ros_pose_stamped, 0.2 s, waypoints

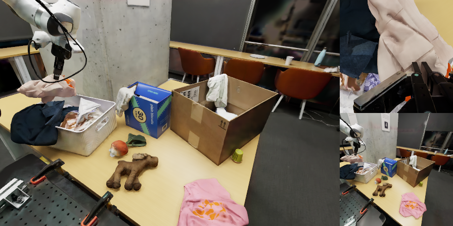R 564 448 322, -24 36 -90, 54 82 18, 10. Camera 186 -432 635, 73 44 -53, 54 -84 5
pose: {position: {x: 0.5637, y: 0.4483, z: 0.3221}, orientation: {x: -0.260, y: -0.940, z: -0.143, w: 0.166}}
gripper: {position: 0.0096}

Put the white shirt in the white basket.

pose: {position: {x: 0.5610, y: 0.4477, z: 0.3036}, orientation: {x: -0.267, y: -0.939, z: -0.136, w: 0.167}}
gripper: {position: 0.0000}
